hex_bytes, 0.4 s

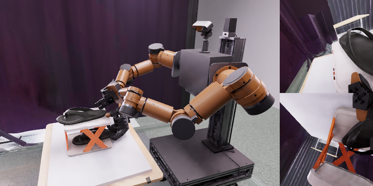R -199 688 1163, -87 47 -13, 3 33 94, 37, tips -87 -71 150, -129 -151 141, -58 -109 136, -37 -90 43, -19 -109 35. L -221 521 1112, -62 60 -50, -73 -22 65, 115, tips -93 59 160, -149 177 143, -127 202 140, -37 90 43, -18 109 36. Base. Camera 729, 0 34 94, 100 0 0

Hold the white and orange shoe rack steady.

80B7E282B7E980C80BCD68008008008008008008008008008008008008008008008008008008008008003DD800800800800800800800800800800800800800800800800800800
